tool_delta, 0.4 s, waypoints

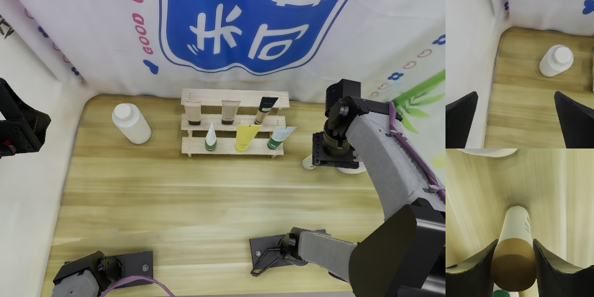R 299 587 175, 40 91 -6, -15 0 -99, 38. L -310 348 157, -8 55 83, 99 -1 10, 87. Camera 663, 6 95 31, 100 -6 0

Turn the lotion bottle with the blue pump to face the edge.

R500500500500500500524 L500500500500500500501
